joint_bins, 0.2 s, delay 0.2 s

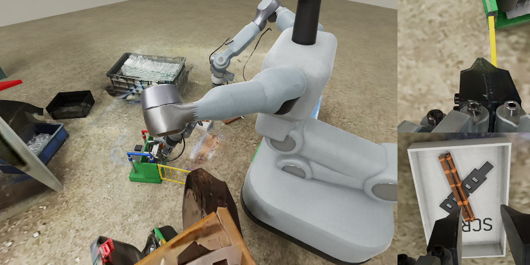R joints 31 37 -102 103 -46 26 -39, 432 -264 239, 17 2 -99, -11 99 0, 28. L joints -38 -38 113 -113 -137 -2 -51, 426 299 255, 34 18 -92, 17 -98 -13, 0. Camera -36 773 1090, 34 -62 -71, -88 -48 0

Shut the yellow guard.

128 128 128 128 128 128 128 69 125 133 130 126 129 133 132 0
